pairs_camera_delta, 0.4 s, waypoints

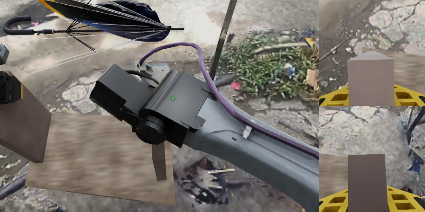R -6 11 533, 1 -9 100, 100 -6 -2, 24. L -356 -31 575, 2 8 100, 100 -6 -2, 24. Camera 704, -2 -55 -83

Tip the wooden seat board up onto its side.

R: position x=+20 y=+18 z=+8 rotation rx=-3.9 ry=+5.2 rz=-0.9 grip=-5 | L: position x=+17 y=+13 z=-23 rotation rx=-1.0 ry=+5.2 rz=-0.7 grip=-5
